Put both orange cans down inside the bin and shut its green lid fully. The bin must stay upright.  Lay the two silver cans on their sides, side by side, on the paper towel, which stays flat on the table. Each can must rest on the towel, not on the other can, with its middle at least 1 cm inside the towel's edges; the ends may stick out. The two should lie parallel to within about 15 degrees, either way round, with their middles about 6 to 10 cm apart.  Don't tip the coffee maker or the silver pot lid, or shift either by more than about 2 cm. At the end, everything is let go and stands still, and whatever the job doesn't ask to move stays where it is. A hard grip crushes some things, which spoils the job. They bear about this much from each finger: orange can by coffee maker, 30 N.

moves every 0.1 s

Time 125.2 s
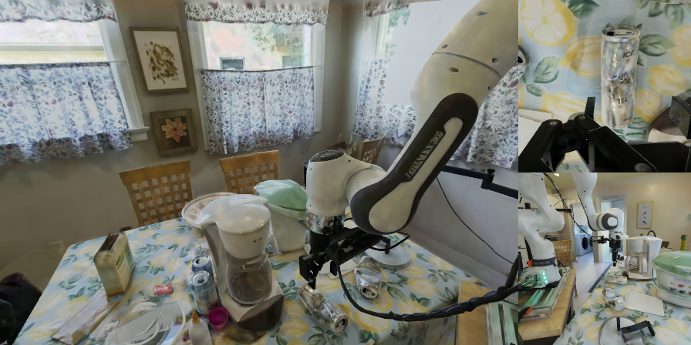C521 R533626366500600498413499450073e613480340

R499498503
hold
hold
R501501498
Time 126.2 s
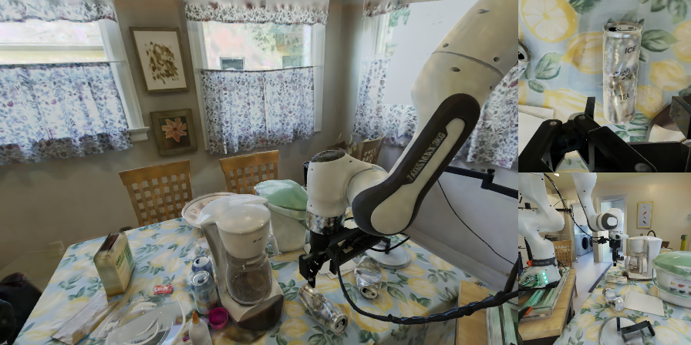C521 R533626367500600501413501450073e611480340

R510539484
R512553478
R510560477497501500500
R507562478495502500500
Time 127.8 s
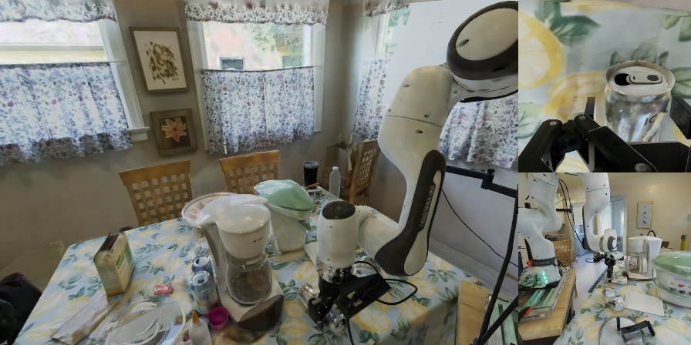C521 R537655359499600499413499452073e600496360

hold
hold
R502499501
R502499501
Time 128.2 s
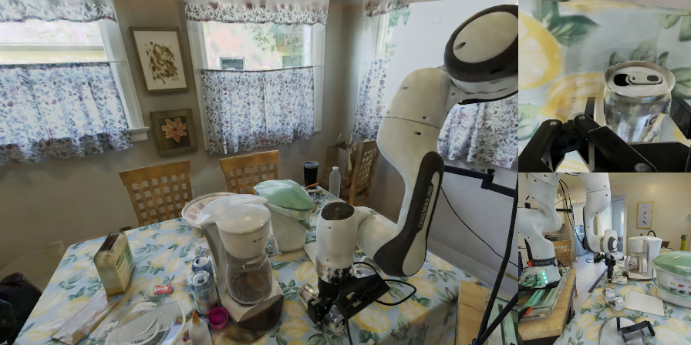C521 R537656359499600499412499452073e600497361

R502498501
R501498501
R501498501
R501498500
R501498500
R501498500
R501498500
R501498500
R501498500
R501498500
R501498500
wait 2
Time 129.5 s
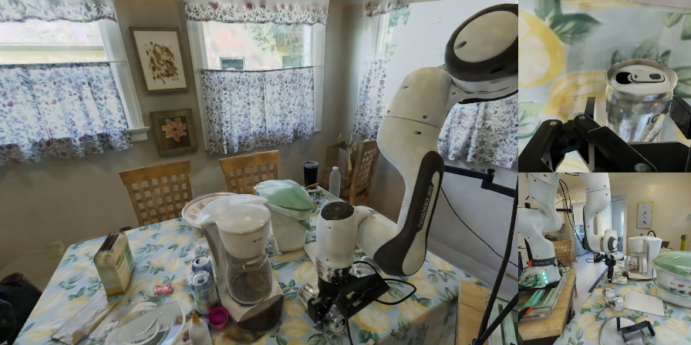C521 R537656360500600500413500451073e600497360

hold
R501499498
hold
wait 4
R500500500500500500460
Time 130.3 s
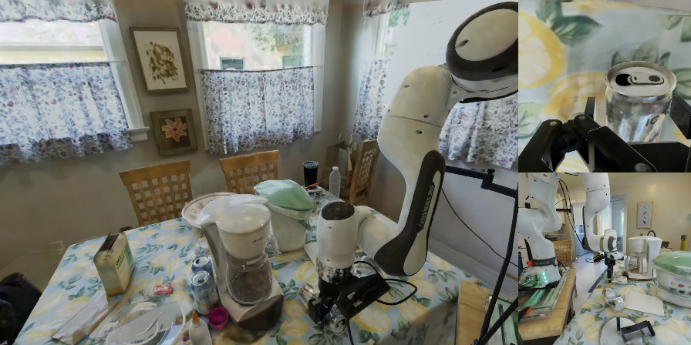C521 R537655360500600500413500451072e600496360

R500500500500500500460
R500500500500500500460
R500500500500500500463
R500501500500500500471
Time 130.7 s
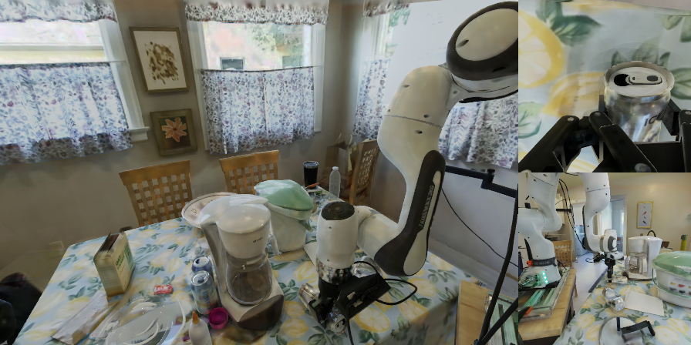C521 R537655360500600500413500451052e600496360

R500501500500500500472
R500501500500500500472
R500501500500500500472
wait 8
R500490500
R500479500
R502461509500501500490
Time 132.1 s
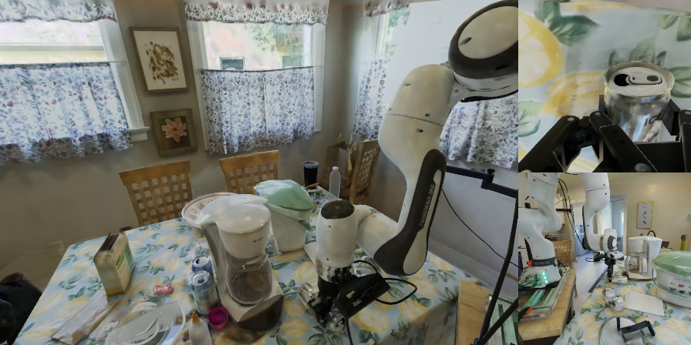C521 R536653359500600499412499452052e601495359

R507447519500502499490
R516448542501503499490
R525455561501505499490
R530471574501506499490
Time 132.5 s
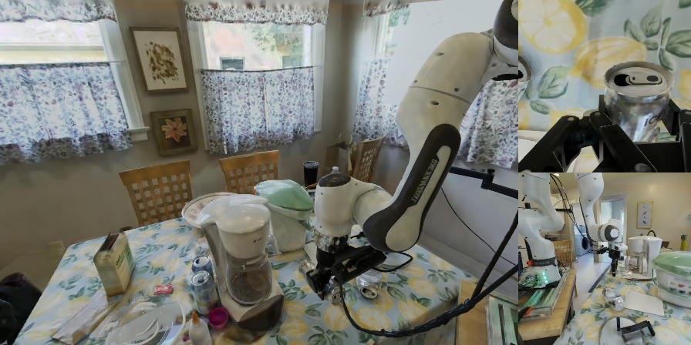C521 R538641369500600500410500456052e609487352

R529483580500507500490
R521497578499506501490
R513506574498506502490
R504520561497505503490
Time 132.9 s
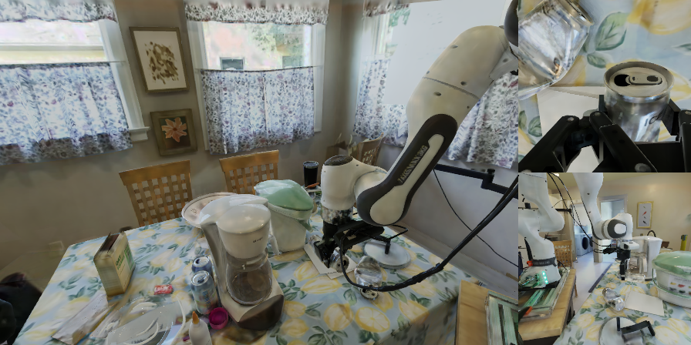C521 R550637395503600503407504464052e616488353

R498532550496503503490
R493539537496501503490
R490541527496499503490
R489537519497499502490
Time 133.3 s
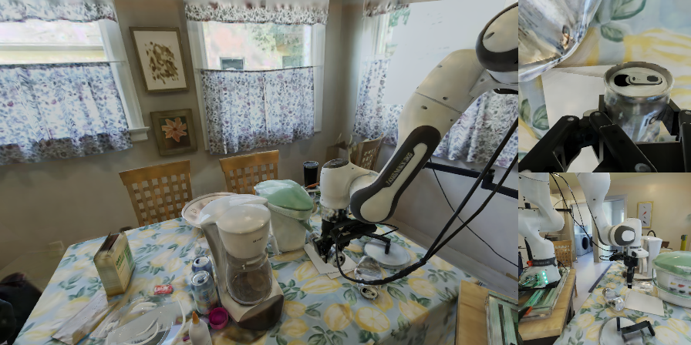C521 R551645405502600501406502467052e618496362

R489532515498499502490
R490526513
R491521512
R492515510
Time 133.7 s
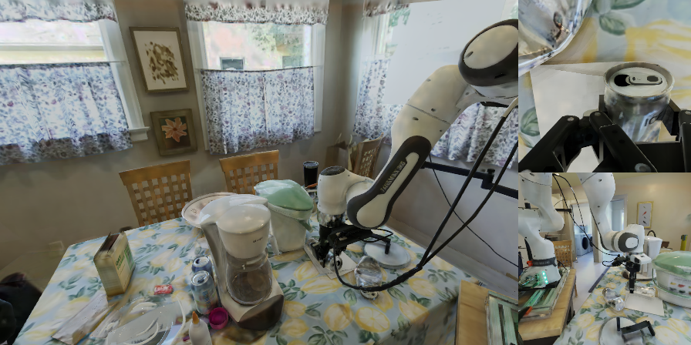C521 R550651407502600500406501466052e617501368

R493511508
R494508506
R494507506
R495506505
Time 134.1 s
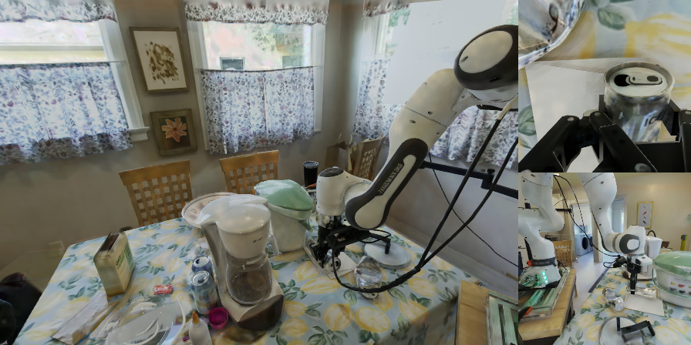C521 R549653409501600500406501466052e617503369

R496505503
R497503501
hold
hold
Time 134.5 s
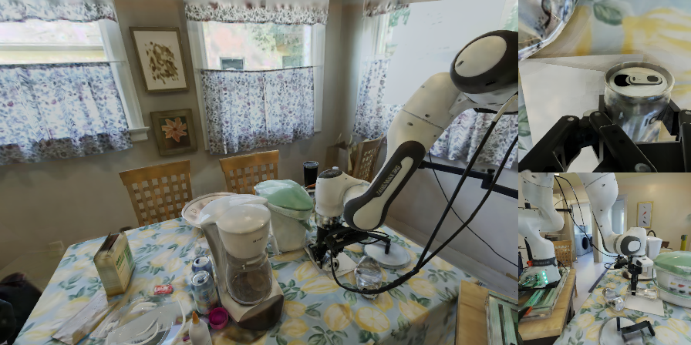C521 R548654409500600500406500466052e616504370

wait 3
R501499500
R501499500
R501499500
R501499500
R502499500
R501499500
R501499500
R501499500
R501499500
R501499500
R501499500
R501499500
R501499500
R501499500500500500514
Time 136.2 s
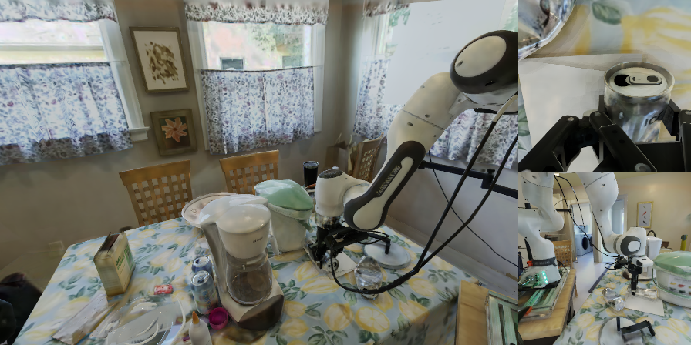C521 R548654409500600500406500466052e617504370

R501499500500500500508
R501499500500500500508
R501499500
R501499499
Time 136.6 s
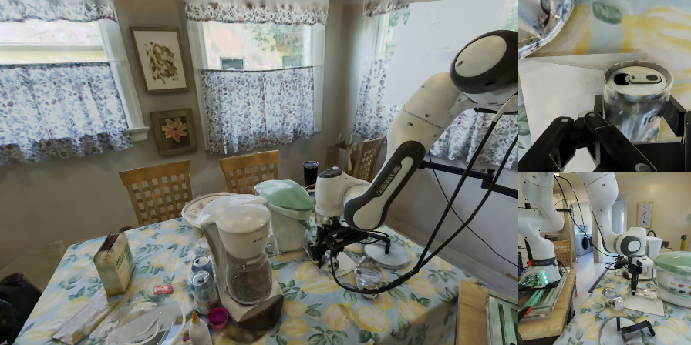C521 R548654409500600500406500466060e617504370

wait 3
R501500498
R501500498
hold
R501490499
R500481500
R500462499
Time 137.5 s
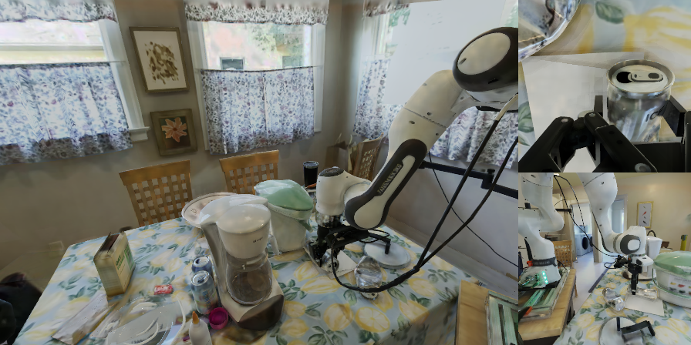C521 R548652410500600501406500466060e617502368

R501446497499501500500
R512440491499509499500
R524440485499516498500
R539452476499525497500
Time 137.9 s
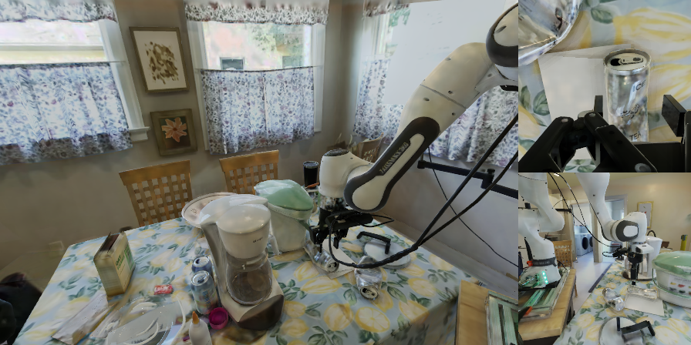C521 R550636409497600500403497476060e621492359

R549463471499532496500
R553474468499537497500
R552480468500539498500
R546484472501537498500
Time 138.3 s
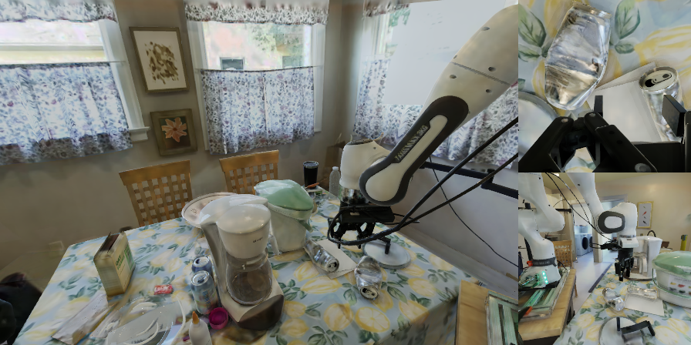C521 R565629400498600497401499511060e621481343

R542486476502534497500
R533487482503529497500
R526488487503524497500
R519490492504516497500
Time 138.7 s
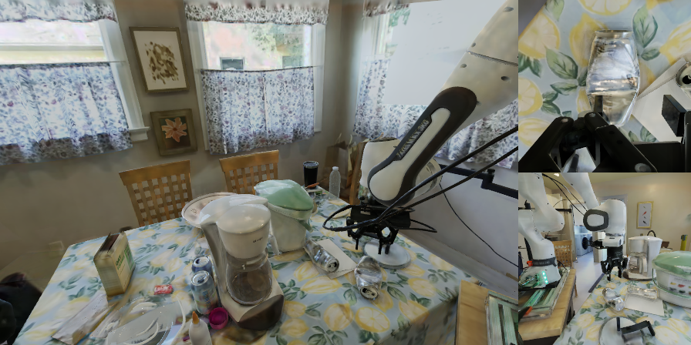C521 R576627393499600497409500541060e614475328

R512491497504511498500
R504492501503505499500
R497494503
R490495504
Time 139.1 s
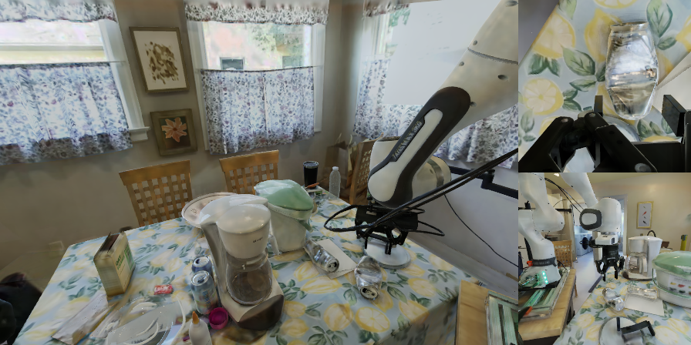C521 R582626392502600499412502548060e607474321

R486496503
R484496503
R484496503
R486496503
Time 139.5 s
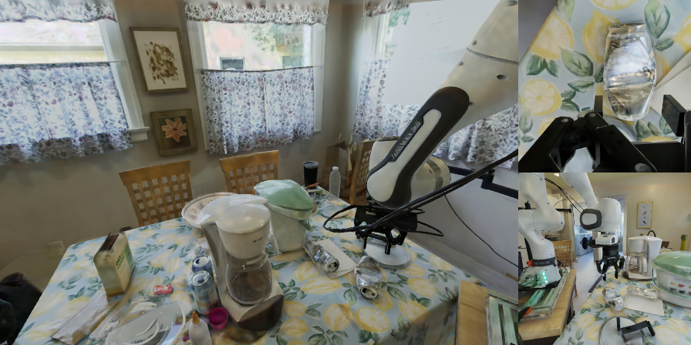C521 R580626392501600499412501547060e607474321

R489496503
R493497503
R496498502
hold
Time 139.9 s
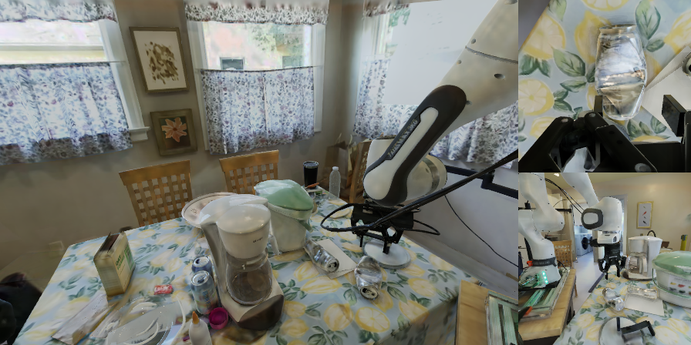C521 R578625393500600500412500547060e606474320

hold
hold
hold
hold
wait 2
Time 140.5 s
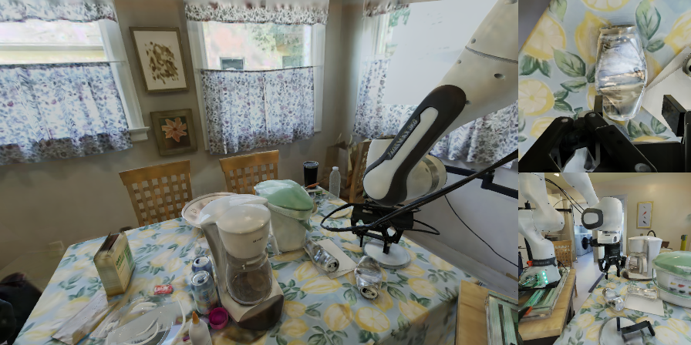C521 R578625393500600500412500547060e606474320

hold
hold
R498508496497500502528
R497517493494499503528
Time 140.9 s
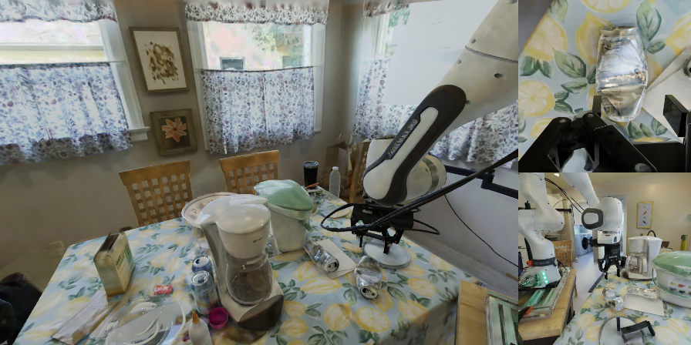C521 R578625392501600499411501546067e608475323

R494533486488498506525
R489546481483499511516
R484556479481500514508
R481562478481501514500
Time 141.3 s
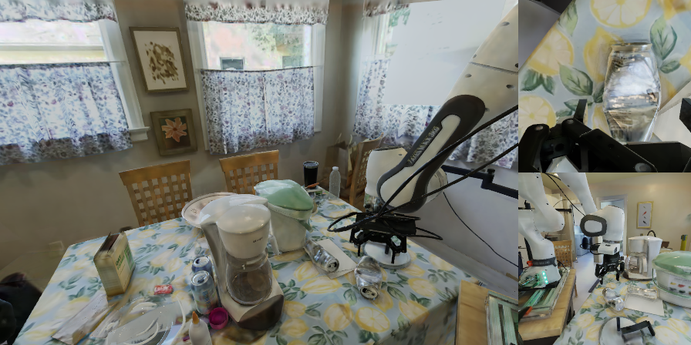C521 R579635388497599487409502542088e622479339

R480560480486501510500
R482555484492501506500
R484546489497501503500
R487538492
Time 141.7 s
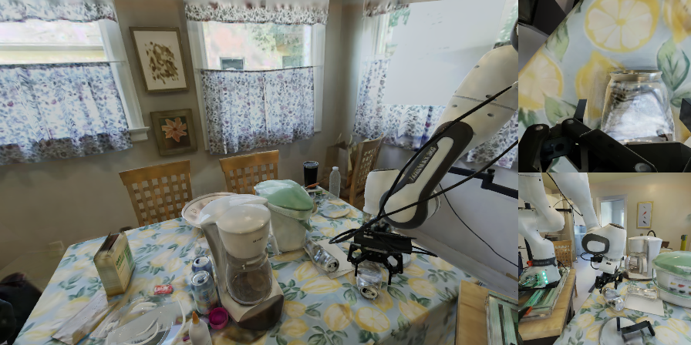C521 R576650383491597477409501542088e630491356

R490528495
R493521497
R496514499
R497510499
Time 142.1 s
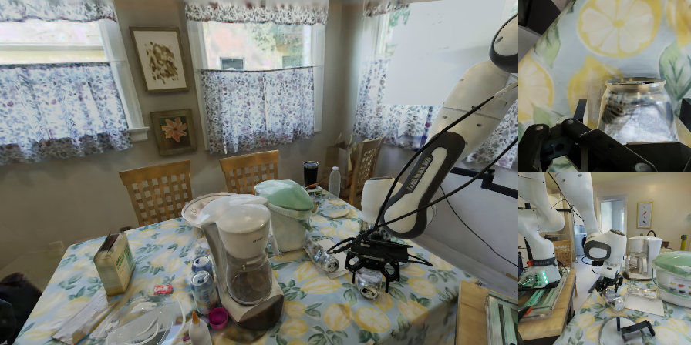C521 R574655382491597477409502542088e628495361

R498507499
R498506499
R497505498
R497505498
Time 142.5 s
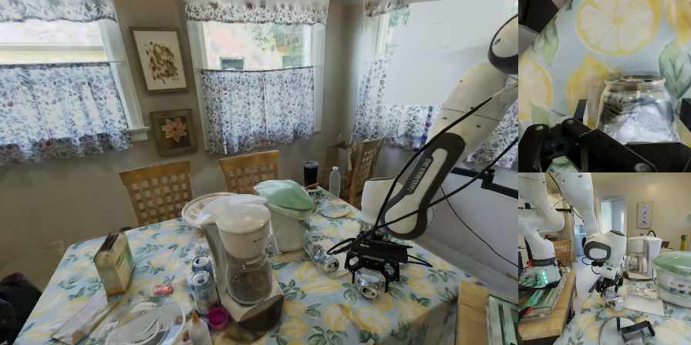C521 R574656383491597477409501542088e628495362

R497505497
R498503497
R500502498
R501500499
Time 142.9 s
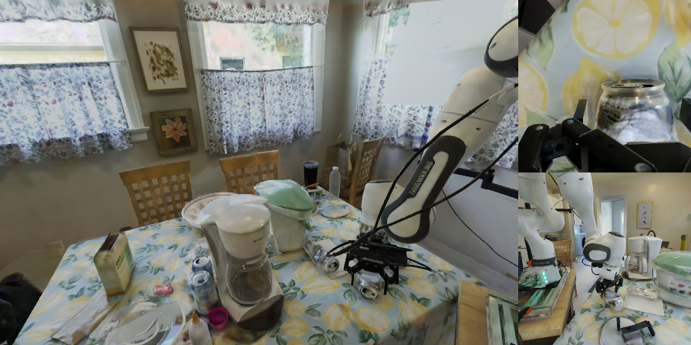C521 R573657382490597478410500543088e628496363

hold
hold
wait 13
R500499500500500500460
R500499500500500500460
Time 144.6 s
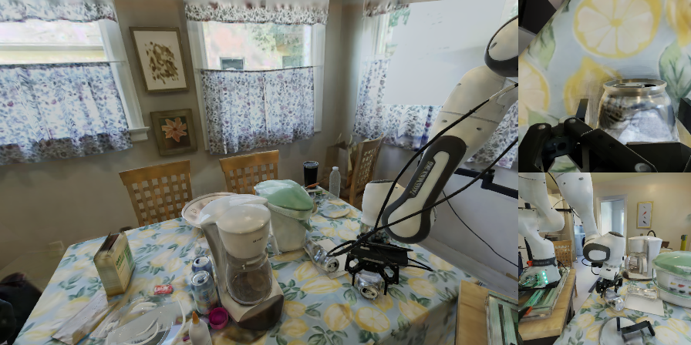C521 R574657382490597478410500543080e628496362

R500499500500500500460
R500499499500500500460
R499500499500500500460
R499500499499501500460
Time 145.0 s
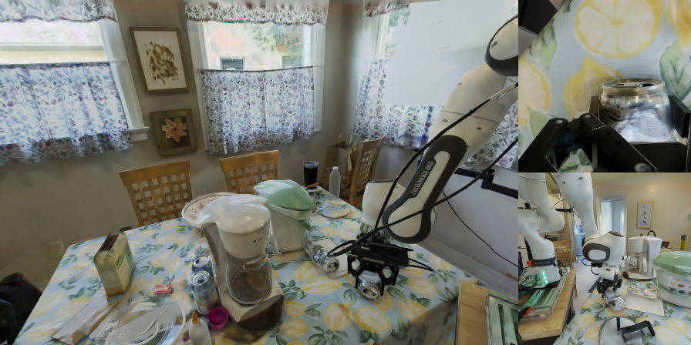C521 R574657382490597478410501543067e628496362

R499500500500501501460
R499500500500501501460
hold
hold
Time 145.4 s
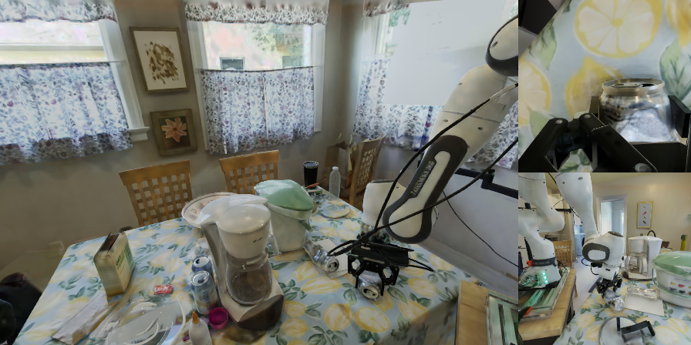C521 R574657382490597478410500543067e629496362

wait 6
R499490500
R499479500
R500464506499495499490
R504452511499488498490
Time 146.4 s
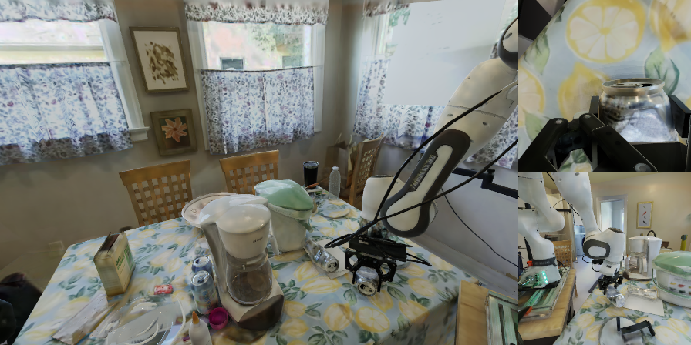C521 R571651383487597478410498543067e631494359

R506453523500477497490
R506459533501469497490
R503473543501462497490
R498483550500458498490
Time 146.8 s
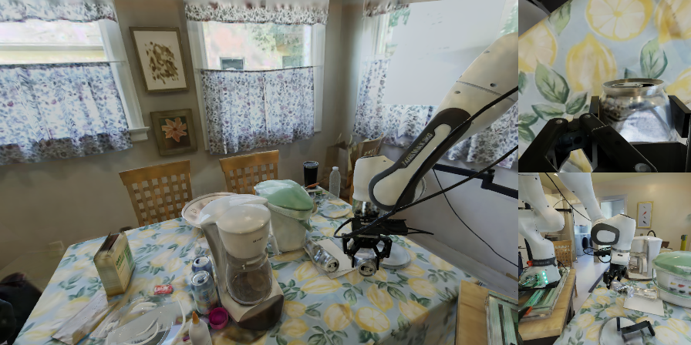C521 R572640391496597477401500515066e632489353

R495496553499458499490
R491508554498459500490
R490524549497466501490
R491537545496472501490
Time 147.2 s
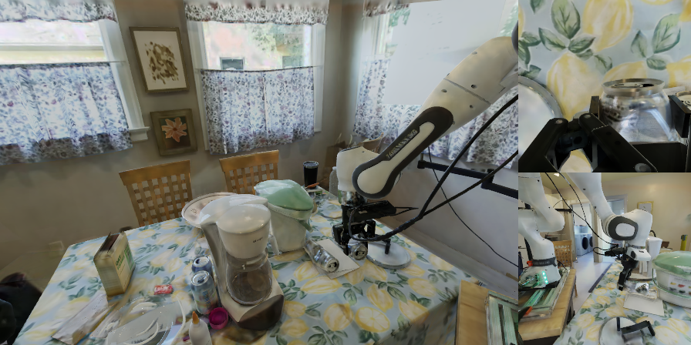C521 R571638405506598479403501477066e631494359

R494544535496481500490
R496545528496488500490
R497540521497493499490
R499534517498495499490
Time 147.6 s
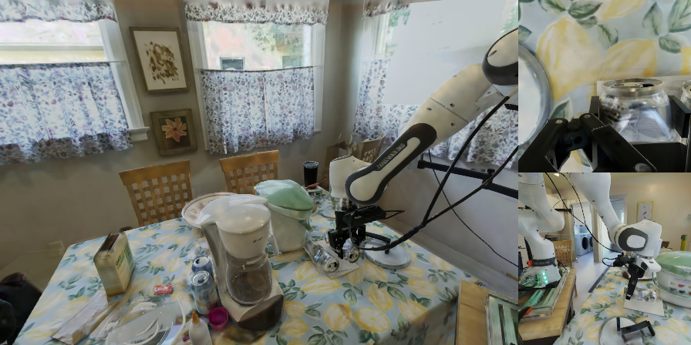C521 R569648411506597478405499467066e631504369

R500528515499496498490
R501523513499496498490
R502518511499497498490
R503514509499497497490
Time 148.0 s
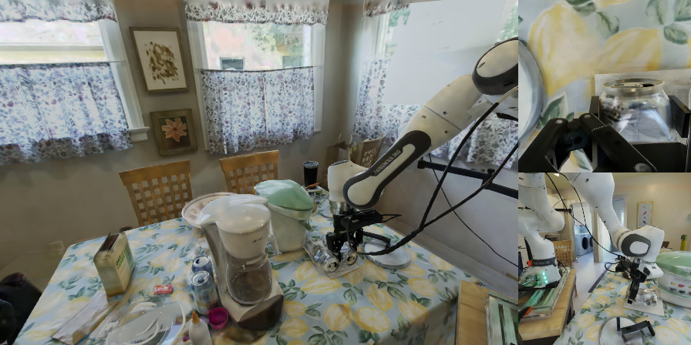C521 R568652413506597477406498467066e631508372

R504511508500497497490
R505510507500497497490
R505509506500497497490
R506509506500497497490
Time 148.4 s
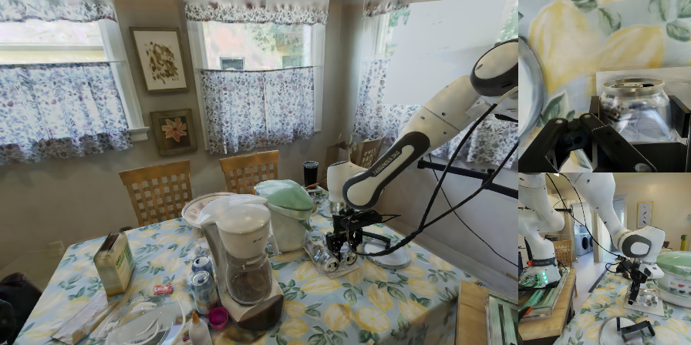C521 R568653414507597477406499466066e631509373

R504508504499497498490
R502506503
R501503502
hold
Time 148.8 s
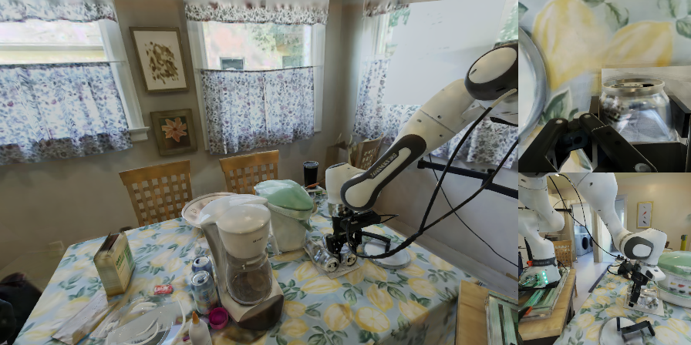C521 R569655415509597477407500464066e630511374

hold
hold
hold
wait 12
R500499499500500500514
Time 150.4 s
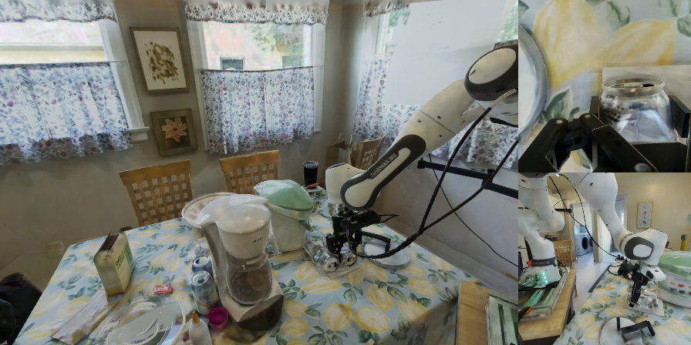C521 R569655415509597477407500464066e630511374

R500499499500500500511
R500499498500500500511
R500499498500500500506
hold
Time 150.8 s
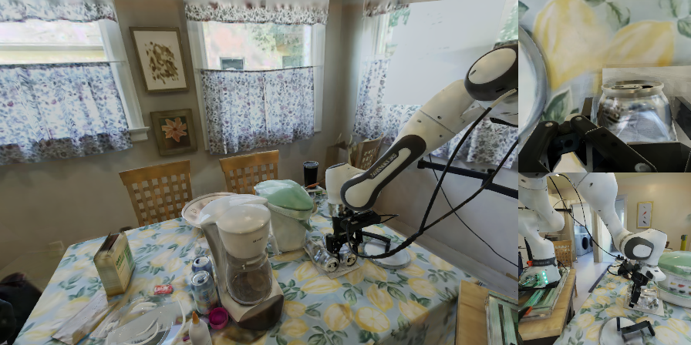C521 R569655415509597477407500464078e630511374

hold
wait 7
R499490501
R499480501
R499458500
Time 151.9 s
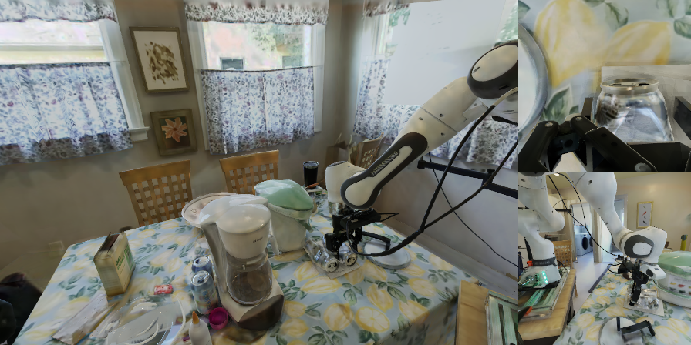C521 R568652415508597477407499464078e631509372

R501439499
R496424499503500500500
R492416499507500501500
R486422498511499502500
